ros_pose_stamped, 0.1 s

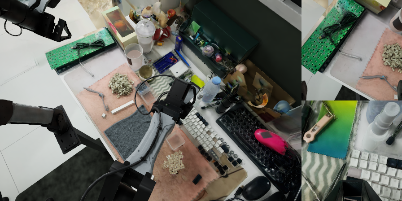R 483 20 86, 56 15 -82, 27 -96 2, 22. L 200 417 308, 38 26 -89, 55 -84 -1, 98. Camera 225 -132 785, 20 31 -93, 84 -55 0
right_pose: {position: {x: 0.4834, y: 0.0198, z: 0.0856}, orientation: {x: -0.944, y: -0.134, z: -0.301, w: 0.034}}
right_gripper: {position: 0.0216}
left_pose: {position: {x: 0.2003, y: 0.4169, z: 0.3083}, orientation: {x: -0.932, y: -0.277, z: -0.223, w: 0.071}}
left_gripper: {position: 0.0982}

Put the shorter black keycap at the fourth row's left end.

right_pose: {position: {x: 0.5012, y: 0.0231, z: 0.0471}, orientation: {x: -0.952, y: -0.013, z: -0.306, w: 0.000}}
right_gripper: {position: 0.0202}
left_pose: {position: {x: 0.2003, y: 0.4170, z: 0.3083}, orientation: {x: -0.932, y: -0.277, z: -0.223, w: 0.071}}
